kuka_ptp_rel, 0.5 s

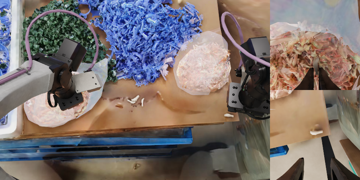R joints 8 85 56 -61 0 18, 235 -275 92, -1 0 -100, -18 -98 0, 33. L joints -24 102 57 -40 -4 41, 292 196 28, 11 3 -99, -90 -43 -11, 6. Camera -3 1 854, 36 0 -93, 1 -100 0

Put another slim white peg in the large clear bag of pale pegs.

R: PTP_REL {A1 -0.19, A2 0.00, A3 -0.03, A4 -0.03, A5 -0.24, A6 -0.22}
R: GRIP(32.4)
L: PTP_REL {A1 0.14, A2 -0.30, A3 0.15, A4 -0.40, A5 0.02, A6 0.14}
L: GRIP(12.1)
